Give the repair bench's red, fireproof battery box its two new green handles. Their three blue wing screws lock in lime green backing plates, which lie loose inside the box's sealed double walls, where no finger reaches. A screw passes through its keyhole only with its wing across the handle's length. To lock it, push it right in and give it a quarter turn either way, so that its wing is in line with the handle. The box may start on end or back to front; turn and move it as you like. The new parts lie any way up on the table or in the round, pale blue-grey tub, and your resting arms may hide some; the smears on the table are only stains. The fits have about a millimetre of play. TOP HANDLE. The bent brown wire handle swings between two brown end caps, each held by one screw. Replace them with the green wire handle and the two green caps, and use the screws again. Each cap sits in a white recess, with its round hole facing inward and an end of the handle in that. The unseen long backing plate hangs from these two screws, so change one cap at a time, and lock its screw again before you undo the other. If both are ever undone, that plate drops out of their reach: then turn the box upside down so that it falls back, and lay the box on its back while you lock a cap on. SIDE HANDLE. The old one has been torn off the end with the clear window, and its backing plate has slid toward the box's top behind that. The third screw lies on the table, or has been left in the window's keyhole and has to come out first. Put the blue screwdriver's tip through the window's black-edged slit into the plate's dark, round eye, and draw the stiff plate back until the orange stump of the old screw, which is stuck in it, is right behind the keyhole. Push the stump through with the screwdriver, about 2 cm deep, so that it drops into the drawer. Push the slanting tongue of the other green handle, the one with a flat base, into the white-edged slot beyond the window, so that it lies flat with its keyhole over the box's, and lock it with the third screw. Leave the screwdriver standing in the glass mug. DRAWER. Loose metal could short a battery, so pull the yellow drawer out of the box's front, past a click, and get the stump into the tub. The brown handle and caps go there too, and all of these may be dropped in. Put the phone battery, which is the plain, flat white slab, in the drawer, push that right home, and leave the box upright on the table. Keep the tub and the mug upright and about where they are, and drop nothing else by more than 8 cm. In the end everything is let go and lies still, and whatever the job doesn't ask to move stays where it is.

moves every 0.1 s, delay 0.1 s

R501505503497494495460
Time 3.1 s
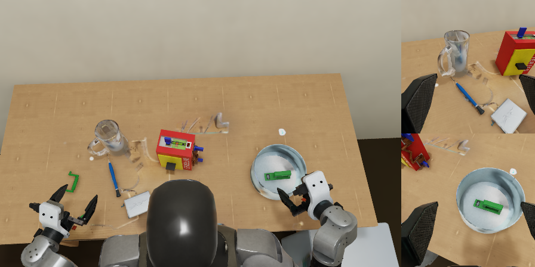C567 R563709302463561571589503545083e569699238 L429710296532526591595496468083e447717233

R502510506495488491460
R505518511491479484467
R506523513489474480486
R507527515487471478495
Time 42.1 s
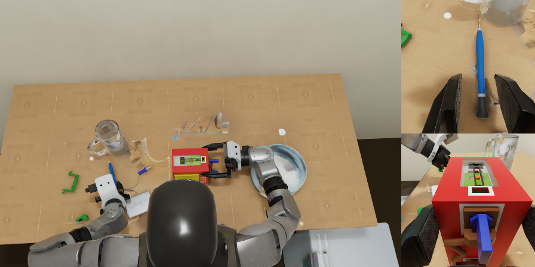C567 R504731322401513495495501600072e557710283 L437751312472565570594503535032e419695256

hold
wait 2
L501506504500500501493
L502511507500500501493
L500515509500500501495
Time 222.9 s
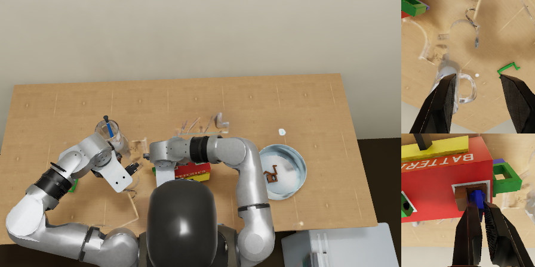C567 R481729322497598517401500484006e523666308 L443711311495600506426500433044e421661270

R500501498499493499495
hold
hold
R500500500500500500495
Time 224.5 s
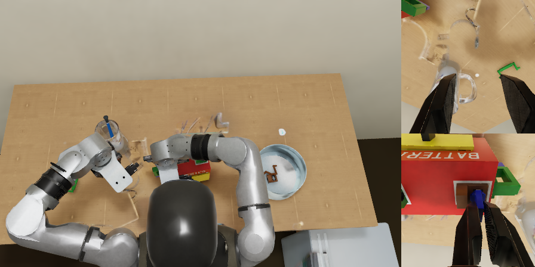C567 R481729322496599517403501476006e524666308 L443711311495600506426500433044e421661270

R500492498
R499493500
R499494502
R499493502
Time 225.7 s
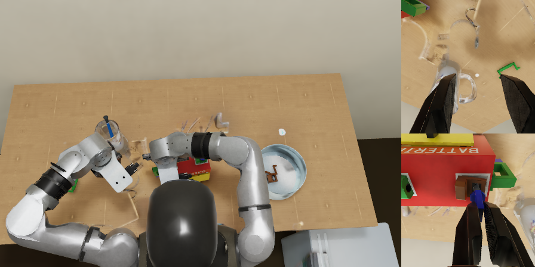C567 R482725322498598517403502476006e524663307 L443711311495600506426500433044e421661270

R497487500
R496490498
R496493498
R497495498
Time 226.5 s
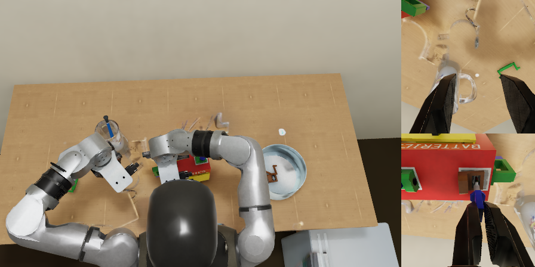C567 R481722323497599517403502476006e524662307 L443711311495600506426500433044e421661270

R498499499
hold
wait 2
R500491500
R500483500
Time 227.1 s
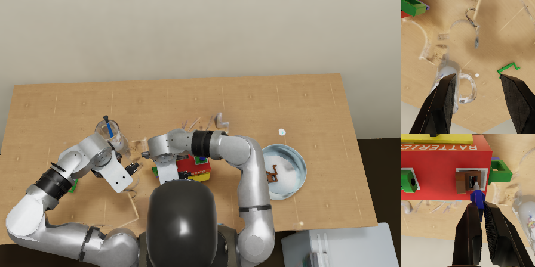C567 R481721322497599517403501476006e526661307 L443711311495600506426500433044e421661270

R515479502501501500495
R530480504501503500495
R545488504502504499495 L509502503499493496500
R549496501502503499495 L519505505498485492500
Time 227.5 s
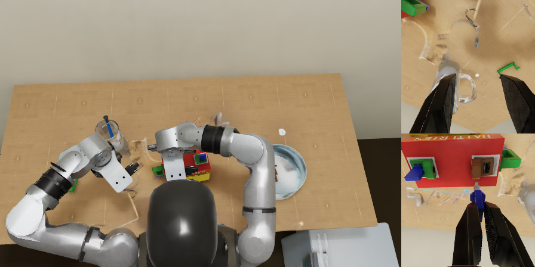C567 R490713325497598519402500481006e534657305 L443711311496600506427501432044e422661272

R559502504503504498495 L533509509495474485500
R566504506504505498495e556507483 L542512510494467481500
R570505506504505498495e556511477 L546513512493463478500
R569503506505504499495 L547511513493461478500
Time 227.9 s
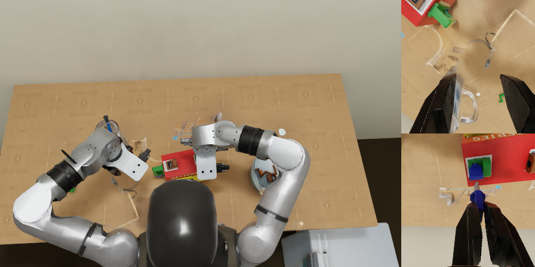C567 R514713328499597522400501493006e552657300 L457715314515599502455508411044e424661278

R568501507506503498495 L547510514493461478500
R568503507505503498495 L546510515493461479500
R569504507504503498495 L540508514494465481500
R572504509504505498495 L536506513495469483500
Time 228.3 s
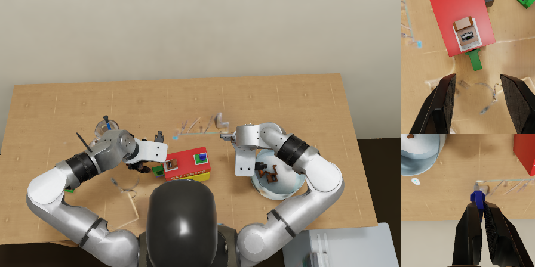C567 R538712333501595530400501501006e567659290 L473721318538592506500506400044e428663286

R573504509503505498495 L526502510497477487500
R574504508503506498495e511510485 L519500508498484491500
R575504508503506498495e507510491 L510498506500491495500
R574500510505506498495 L505498503501496498500
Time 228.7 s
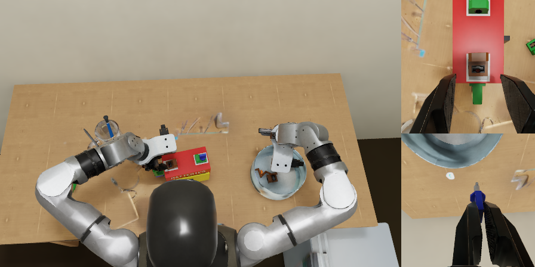C567 R564714336503594534400500509006e571661284 L481723321547587512523501403044e430666289

R568496511505506498495 L502497502
R566501506503507498495 L501497501
R558509503501506498495 L501497500
R556515501501506497495 L502497500
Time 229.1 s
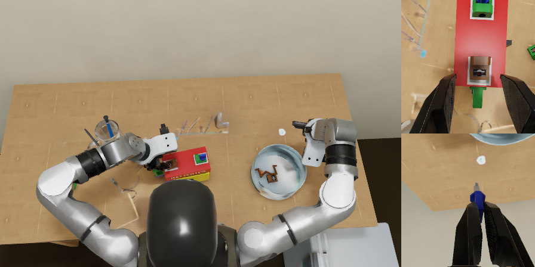C567 R584713342504591541401498516006e571663285 L481723321547587513525502403044e430666289

R539523498500505497495 L501498501
R525527496499503497495 L500498501
R511523496
R505517498
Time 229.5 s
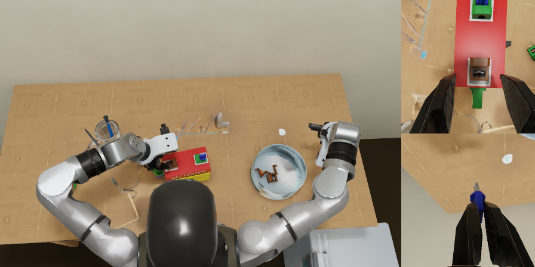C567 R593721343508591541402500519006e570667288 L481722321547587514524502403044e430666289

R504510497
R503506496
R503504496
R503504495
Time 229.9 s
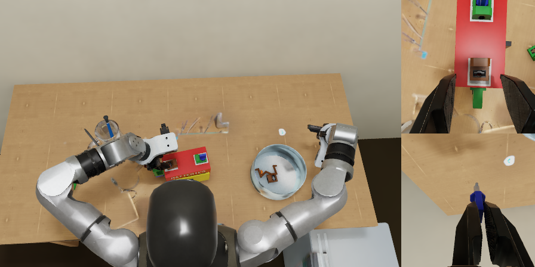C567 R593722343507591542402499519006e570668289 L481722321547587514524502403044e430666289

R503504495
R503504495
R503504496
R502502497
R502501498
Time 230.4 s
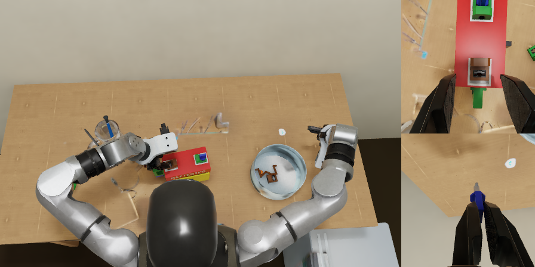C567 R594723342508591540402500519006e570668289 L481722321547587514524502403044e430666289

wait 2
L504507499498500500500
L508514498497500500500
L508520499
L506521500
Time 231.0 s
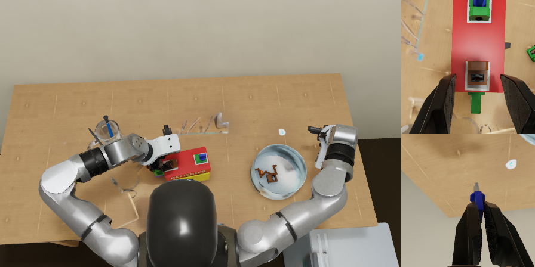C567 R594723342508591540402500520006e570668289 L483726321547587512523500403044e431668291

L504518500
L503515501
L500509502
L499505501
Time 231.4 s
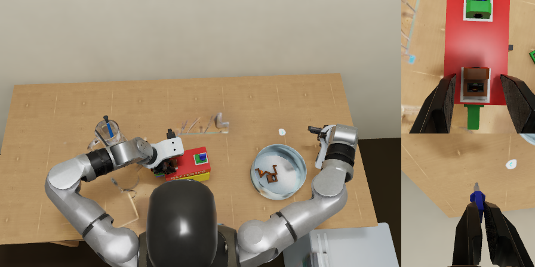C567 R594723342508591540402500520006e570668289 L485730320548587511524499403044e432670293

L499503501
L499503500
L499503500499500501460
L499503500499500501460
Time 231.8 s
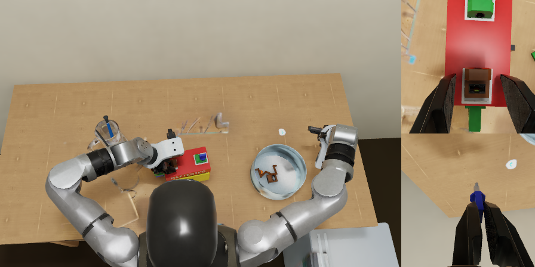C567 R594723342508591540402500520006e570668289 L485731321548587511524500403030e432671293

L499502500499500501471
L499502499499500501475
L499502499500500501475
L499502499500500500475
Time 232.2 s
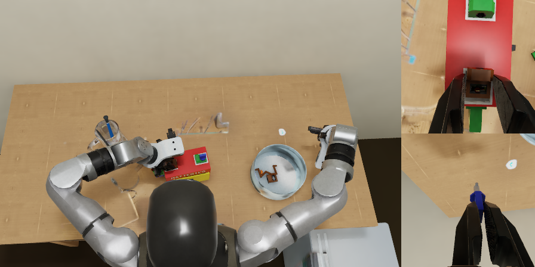C567 R594723342508591540402500520006e570668289 L485731321548587511524499403026e432671293

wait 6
L499501499
hold
L499492500
L499482500
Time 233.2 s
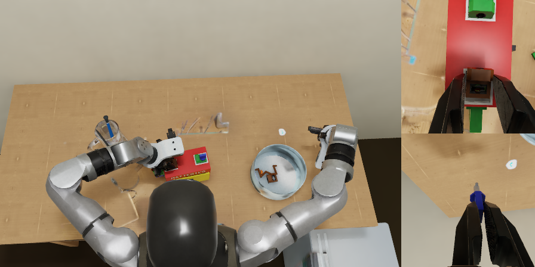C567 R594723342508591540402500520006e570668289 L484731321547587511524500403026e433670293

L512470499500500497490
L527463496501501493490
L547469494502501488490
L561476492502501484490
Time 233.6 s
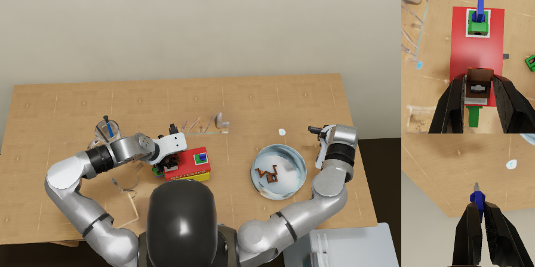C567 R594723342508591540402500520006e570668289 L491721321551585514525501403026e435669295

L572484492503501480490
L576487494504500478490e530530520
L578489497505499477490e535537518
L579488499506498477490
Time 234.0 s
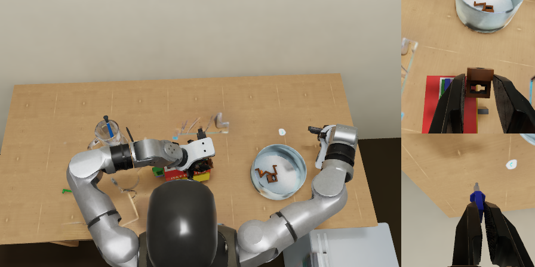C567 R594723342508591540402500520006e570668289 L517721316569572513521497402026e446676301

L576494503508497478490
L573503502507498479490
L562511504507498482490
L553517505507498484490e540537486
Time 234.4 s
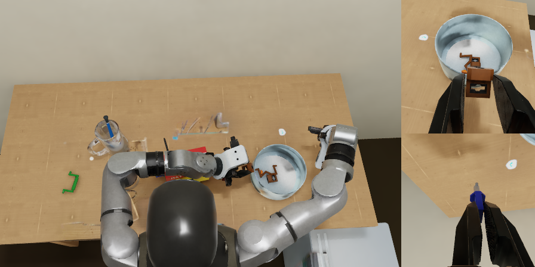C567 R594723342508591540402500520006e570668289 L544725316583553518522499403026e461690303

L541516505506498487490e533531484
L534513505505499490490
L524505504505500493490
L517504501503501495490
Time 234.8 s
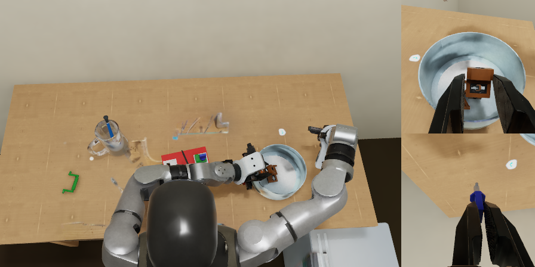C567 R594723342508591540402500520006e570668289 L557732317588541523524501403026e472699299

L509500500502501496522
L505498498501501497522
L503495497500502498518
L504495495
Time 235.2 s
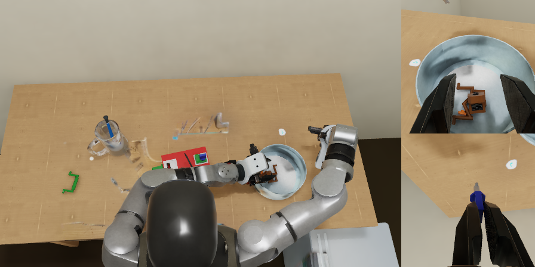C567 R594723342508591540402500520006e570668289 L558733318589539524526502403046e475701297

L504495496
L503495497
L503495496
L502496497
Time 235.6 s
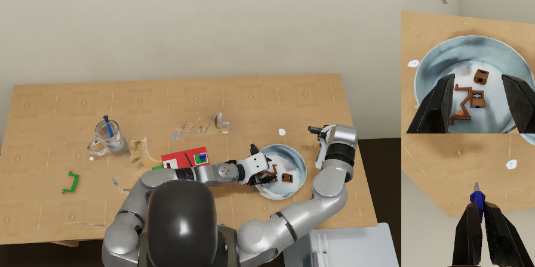C567 R594723342508591540402500520006e570668289 L558733318589539523524502403047e475701297

L502497498
L501498499
hold
hold
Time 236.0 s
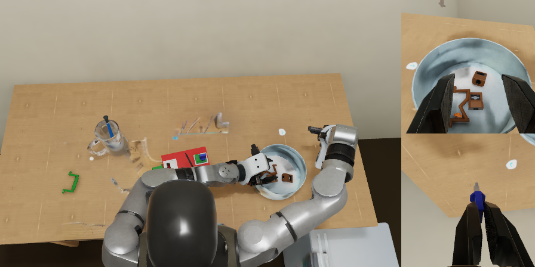C567 R594723342508591540402500520006e570668289 L559732317590538523523502403047e474700297

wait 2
L492498500499498501486
L484496500499496501486
L466492498496493503491
L454489496494491504500
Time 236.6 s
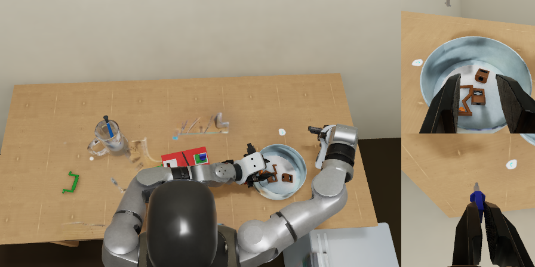C567 R594723342508591540402500520006e570668289 L553730318588540527528502404033e467700298

L441485492493490505500
L437482490492489505500
L434480488491489504500e443496487
L432481490491487505500e443493480
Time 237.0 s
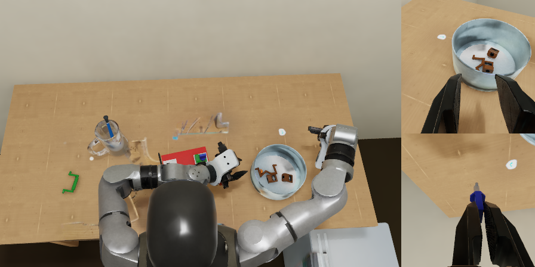C567 R594723342508591540402500520006e570668289 L529725317579548537544495410033e448696297

L431483492493487505500
L430485493493488506500
L430492493492487505500
L431495492491487505500
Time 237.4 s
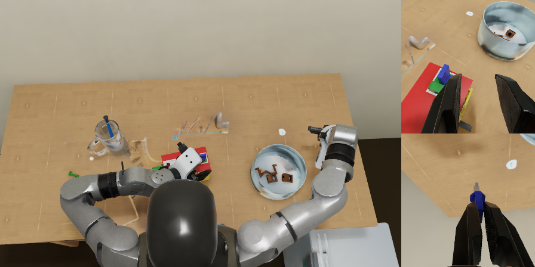C567 R594723342508591540402500520006e570668289 L502720315567558546561492421033e429688285

L432497493492487504500
L432497495492487504500e475456442
L432498496492487504500e490448444
L431496499494487504500
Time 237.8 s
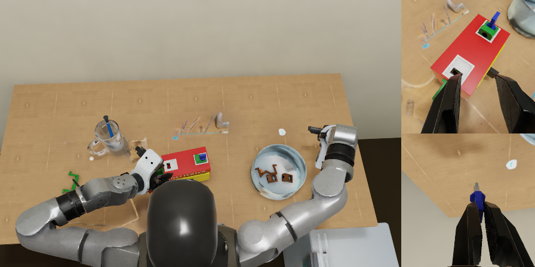C567 R594723342508591540402500520006e570668289 L476721312554568549575489434033e419672266

L430498502495486504500
L427507501493485504500
L426518501493485505500
L423528500492485506500
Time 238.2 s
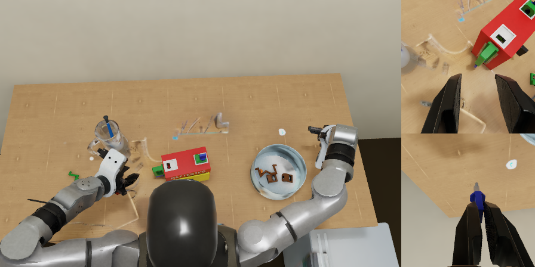C567 R594723342508591540402500520006e570668289 L453720311543573552584488448033e421659256

L423537498492485507500
L423541497492484508500
L425542495492485508500
L424541495492485509500
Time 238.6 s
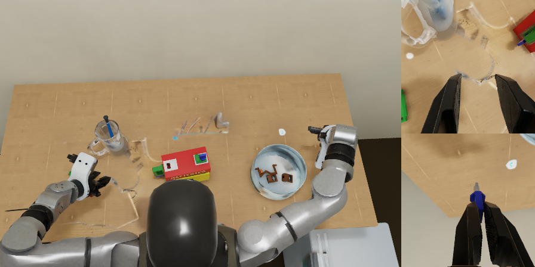C567 R594723342508591540402500520006e570668289 L431733311532579552592487463033e420663258

L430536494493487509500
L435531493493488509500
L445524491494490508500
L452520490494491508500
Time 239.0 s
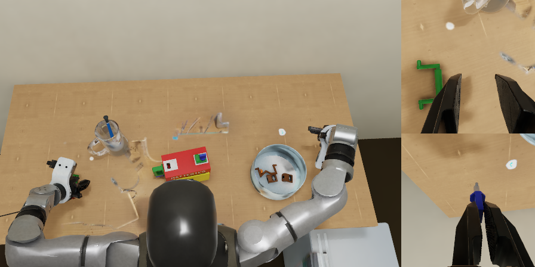C567 R594723342508591540402500520006e570668289 L414744311522583551596490474033e417672260

L463513490495493507500
L471509490495495506500
L479504491496496505500
L484503491497497504500
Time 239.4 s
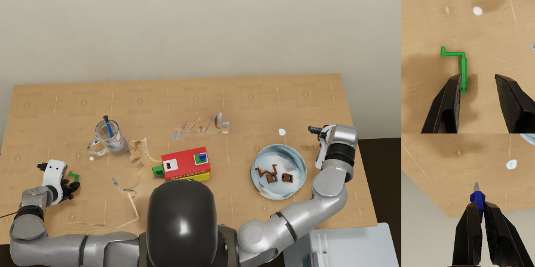C567 R594723342508591540402500520006e570668289 L408748311518585549597492478033e417676262

L486502491497498503500
L487502492497498503500
L487502491497498504500
L487501491497498504500
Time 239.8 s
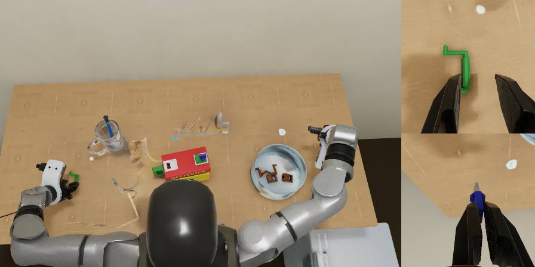C567 R594723342508591540402500520006e570668289 L407748310517586549597492479033e417677262

L490501493498498503500
L493500496
L496500497
L497500499
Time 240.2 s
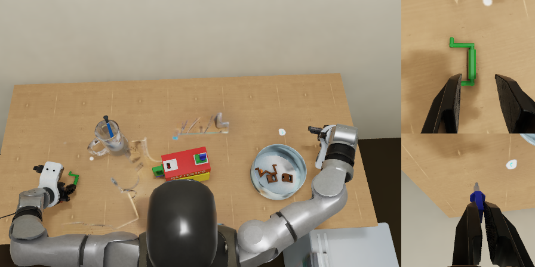C567 R594723342508591540402500520006e570668289 L405748309515587548598494480033e417676262

hold
hold
hold
hold
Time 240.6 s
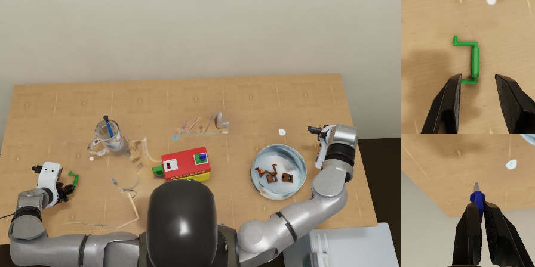C567 R594723342508591540402500520006e570668289 L404748309514587548598495481033e417677262

L502507503500500500492
L503514507500500500492
L502517509501500501495
L500516509
L498513506
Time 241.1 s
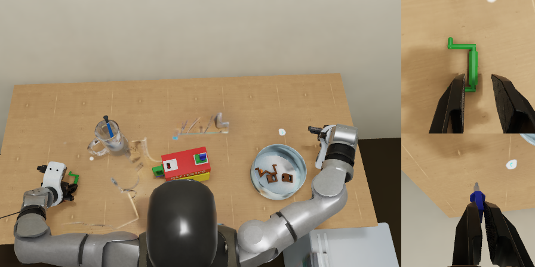C567 R594723342508591540402500520006e570668289 L406754311514587547598494481025e417681263

L498510505
L498507504
L500505504
L500502503
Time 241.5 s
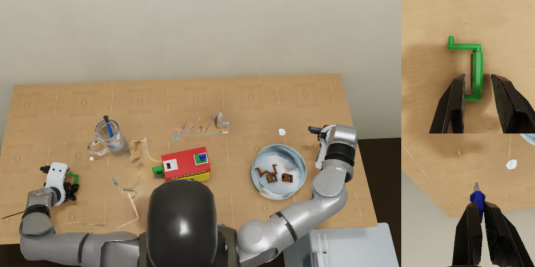C567 R594723342508591540402500520006e570668289 L406758311513587548598495481025e418685265

L501501502
L501500502
L501500502
L501500502500500500475
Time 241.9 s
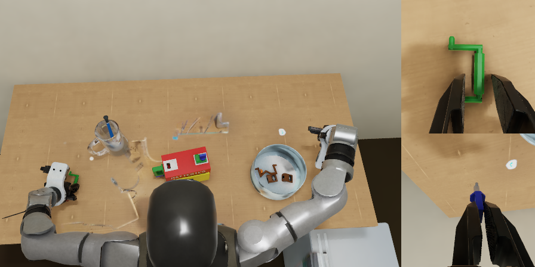C567 R594723342508591540402500520006e570668289 L405758312513587548598496481025e418685265

L501500502500500500475
L501499501500500500489
L501500500500501500492
L501500500500501500492
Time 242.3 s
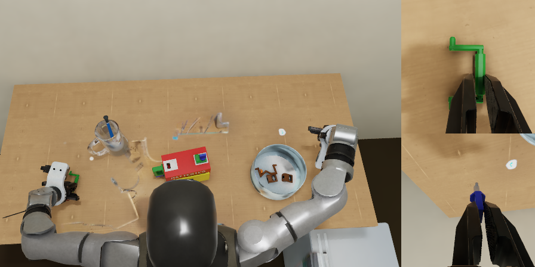C567 R594723342508591540402500520006e570668289 L406758312513587548598495481009e418685265

L500500500500500501492
hold
hold
hold
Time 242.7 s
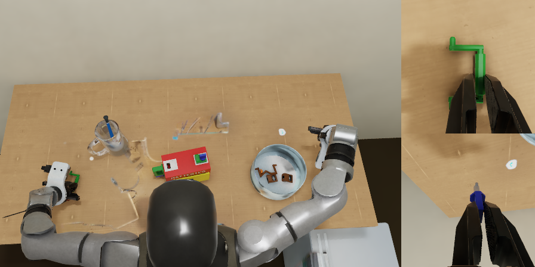C567 R594723342508591540402500520006e570668289 L406758312513587548598496481009e418684265

hold
L500491500
L500482500
L512472501500504499492
L524466503501507498492
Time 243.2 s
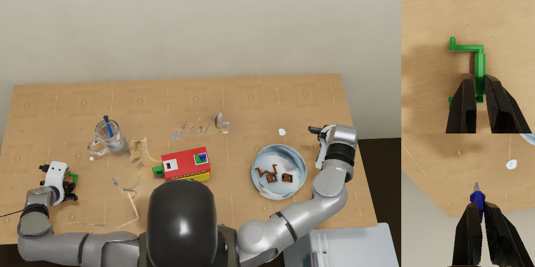C567 R594723342508591540402500520006e570668289 L406753311512588547598497479009e417679263

L539458503501513498492
L550452502500517498492
L558450502500520498492
L561451500499521499492
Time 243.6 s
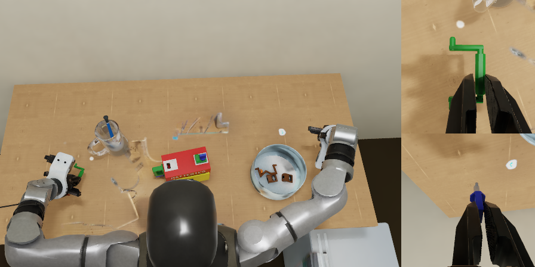C567 R594723342508591540402500520006e570668289 L419735313521587545593497463009e418668260

L567462499499524499492
L572471499499527500492
L576484499499529501492
L576492499500530501492
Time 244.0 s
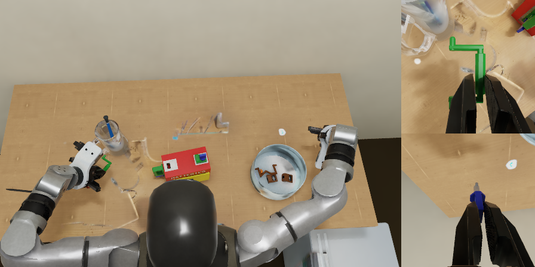C567 R594723342508591540402500520006e570668289 L443724314535587535578494437009e419666262

L574497499500530502492
L571498500501529503492e512543554
L566499500501527504492e523538558
L561500500502524503492
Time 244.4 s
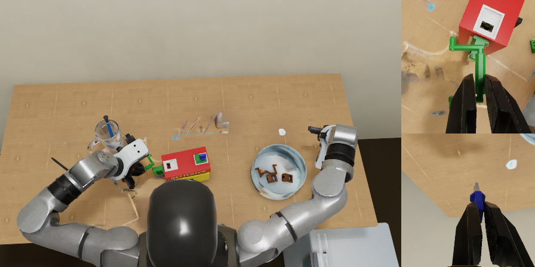C567 R594723342508591540402500520006e570668289 L471724314547587517548492412009e422678278

L551499503503520503492
L546503502501518503492
L532509502501513502492
L523515502501509501492
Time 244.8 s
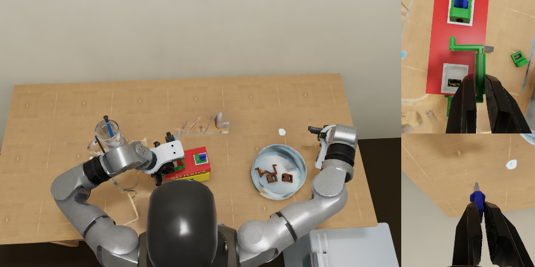C567 R594723342508591540402500520006e570668289 L488725314547588507525494403009e432684292

L512514503502504500492
L509510503502503499492
L505504502
L506499502502502498492
